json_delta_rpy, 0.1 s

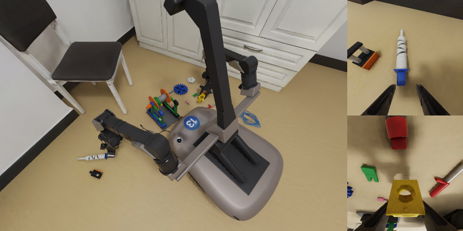R 221 -335 62, -3 57 -82, -100 -7 -1, 44. L 357 509 65, 31 35 -89, 77 -64 1, 40. Camera -182 429 1061, 38 -38 -85, -71 -71 0

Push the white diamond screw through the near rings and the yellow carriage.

{"right": {"grip": 0.00}}
